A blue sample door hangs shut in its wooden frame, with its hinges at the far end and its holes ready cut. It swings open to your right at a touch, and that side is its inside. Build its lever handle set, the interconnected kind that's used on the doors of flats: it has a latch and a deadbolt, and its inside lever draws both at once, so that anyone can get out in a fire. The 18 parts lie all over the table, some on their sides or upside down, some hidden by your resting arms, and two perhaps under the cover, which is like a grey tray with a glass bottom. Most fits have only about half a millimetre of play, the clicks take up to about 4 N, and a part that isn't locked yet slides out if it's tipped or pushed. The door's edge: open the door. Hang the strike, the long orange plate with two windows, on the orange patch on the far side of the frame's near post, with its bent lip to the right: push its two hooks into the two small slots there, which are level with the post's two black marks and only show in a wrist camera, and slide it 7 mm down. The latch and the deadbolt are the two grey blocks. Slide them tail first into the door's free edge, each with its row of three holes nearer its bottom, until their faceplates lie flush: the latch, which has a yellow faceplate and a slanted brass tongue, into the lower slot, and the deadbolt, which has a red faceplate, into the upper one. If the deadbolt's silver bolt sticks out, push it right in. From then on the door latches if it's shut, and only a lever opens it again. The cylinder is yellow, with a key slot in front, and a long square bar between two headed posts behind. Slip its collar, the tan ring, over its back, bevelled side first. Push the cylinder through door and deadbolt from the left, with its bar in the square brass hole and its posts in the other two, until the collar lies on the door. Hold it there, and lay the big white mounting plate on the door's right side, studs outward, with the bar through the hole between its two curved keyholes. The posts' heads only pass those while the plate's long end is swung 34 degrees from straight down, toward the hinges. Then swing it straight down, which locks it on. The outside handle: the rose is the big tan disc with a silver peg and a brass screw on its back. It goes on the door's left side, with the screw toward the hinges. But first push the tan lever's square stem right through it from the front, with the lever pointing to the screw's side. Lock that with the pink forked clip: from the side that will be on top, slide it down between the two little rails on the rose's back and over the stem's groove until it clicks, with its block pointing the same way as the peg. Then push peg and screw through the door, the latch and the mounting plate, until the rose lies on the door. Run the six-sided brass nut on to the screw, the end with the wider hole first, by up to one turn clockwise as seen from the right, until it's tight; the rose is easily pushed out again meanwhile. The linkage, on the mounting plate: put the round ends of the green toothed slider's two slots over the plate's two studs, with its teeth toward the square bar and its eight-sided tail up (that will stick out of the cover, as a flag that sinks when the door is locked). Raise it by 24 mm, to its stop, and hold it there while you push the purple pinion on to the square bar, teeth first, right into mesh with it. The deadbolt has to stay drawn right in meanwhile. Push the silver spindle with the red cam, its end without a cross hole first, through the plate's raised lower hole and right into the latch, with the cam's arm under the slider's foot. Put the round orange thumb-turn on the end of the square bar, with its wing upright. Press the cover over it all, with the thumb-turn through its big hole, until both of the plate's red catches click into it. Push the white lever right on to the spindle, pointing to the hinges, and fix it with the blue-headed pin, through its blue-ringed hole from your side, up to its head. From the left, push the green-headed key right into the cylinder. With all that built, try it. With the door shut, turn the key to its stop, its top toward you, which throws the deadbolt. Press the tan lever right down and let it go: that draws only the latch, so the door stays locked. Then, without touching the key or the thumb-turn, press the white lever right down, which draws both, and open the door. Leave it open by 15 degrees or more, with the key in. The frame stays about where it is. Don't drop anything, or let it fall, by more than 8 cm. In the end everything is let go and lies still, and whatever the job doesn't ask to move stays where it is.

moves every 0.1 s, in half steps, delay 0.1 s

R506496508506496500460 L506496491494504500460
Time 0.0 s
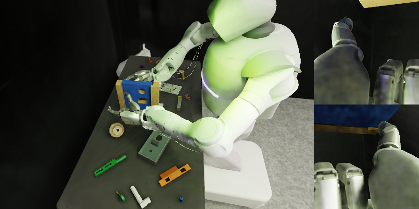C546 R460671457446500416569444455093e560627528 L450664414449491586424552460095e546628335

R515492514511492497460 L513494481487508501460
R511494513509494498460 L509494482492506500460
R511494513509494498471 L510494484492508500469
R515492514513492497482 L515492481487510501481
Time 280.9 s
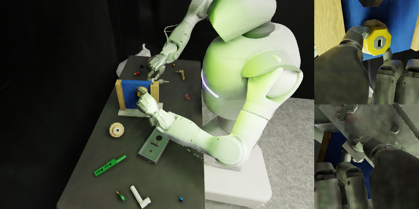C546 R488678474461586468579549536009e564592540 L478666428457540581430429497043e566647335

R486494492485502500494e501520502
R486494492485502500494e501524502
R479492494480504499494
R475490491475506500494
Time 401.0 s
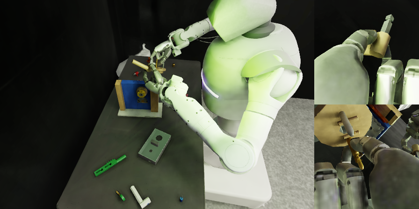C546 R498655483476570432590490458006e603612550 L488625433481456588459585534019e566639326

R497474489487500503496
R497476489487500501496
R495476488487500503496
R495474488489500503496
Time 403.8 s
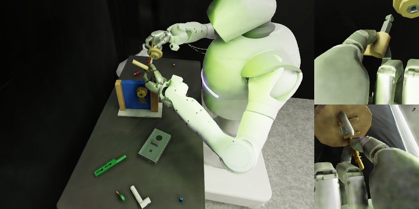C546 R492618467472515405592477469006e599627544 L488625433481456588459585534019e566639326

R498484493492500500496
R498484491491500502496
R498484493493500502496
R498484493493500502496
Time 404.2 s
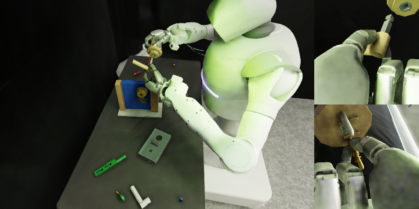C546 R491615465472510405592475470006e598629543 L488625433481456588459585534019e566639326

R498488493494500500496
R498490493494500500496
R499490496
R500494494
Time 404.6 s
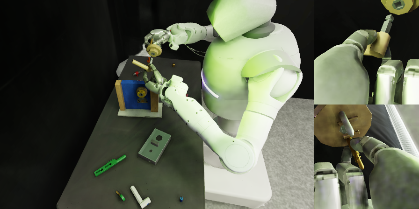C546 R491613464472506404592475471006e597631542 L488625433481456588459585534019e566639326

R498498491
R498502491498500499496
R498502493
R498502493
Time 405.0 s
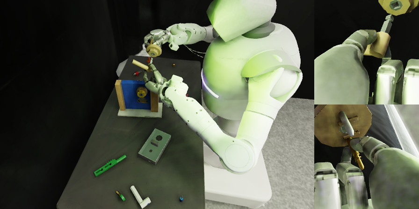C546 R491612463472505404592475472006e596632541 L488625433481456588459585534019e566639326

R498500493
R498500493
R498502493
R500502494
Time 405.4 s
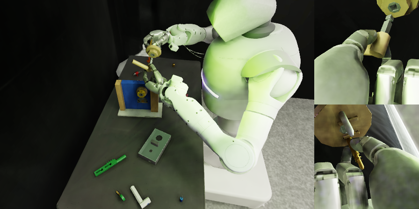C546 R490612461472505404592474472006e595633540 L488625433481456588459585534019e566639326

R500502494
R498502493
R498500493498500501496
R499500496
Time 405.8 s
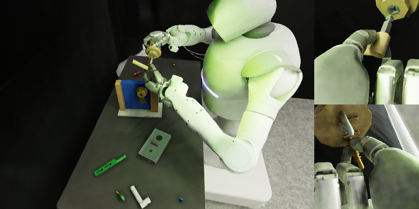C546 R490613460472505404592474472006e594634539 L488625433481456588459585534019e566639326

hold
hold
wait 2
R499502496500498500496
R498504493499496502496
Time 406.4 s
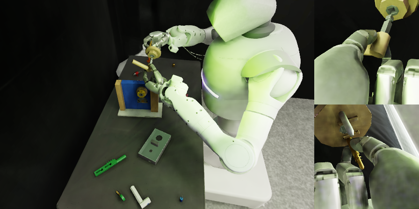C546 R490613459472503404593474472006e594635539 L488625433481456588459585534019e566639326

R498502493
R498502493
R500500494499498502496
R499502496
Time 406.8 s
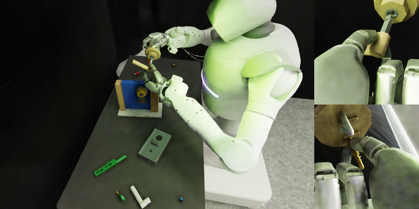C546 R489614458474503404593475474006e593636538 L488625433481456588459585534019e566639326

R500502494
R500502494
R498502493
R498502493
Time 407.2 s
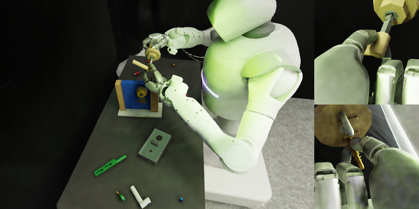C546 R489614457474502403594476474006e592636537 L488625433481456588459585534019e566639326

R500500494
R500502494
R498502493
R498502493
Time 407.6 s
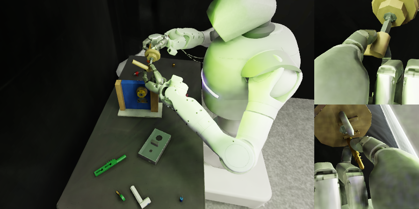C546 R489614455474502403594476474006e591637537 L488625433481456588459585534019e566639326

hold
hold
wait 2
R500502494
R499504489
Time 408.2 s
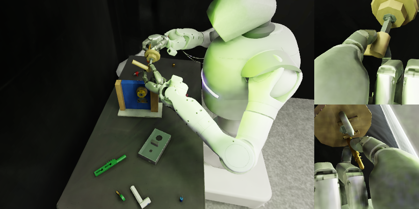C546 R489615454474502403594476474006e591638536 L488625433481456588459585533019e566639326

R497504489
R497504489
R497504489
R496504491
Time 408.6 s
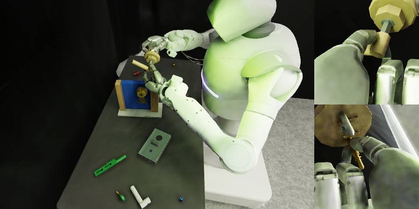C546 R488616452474502403594476474006e590639535 L488625433481456588459585533019e566639326

R498504491
R499502496
R499502496
R498502493498500499496
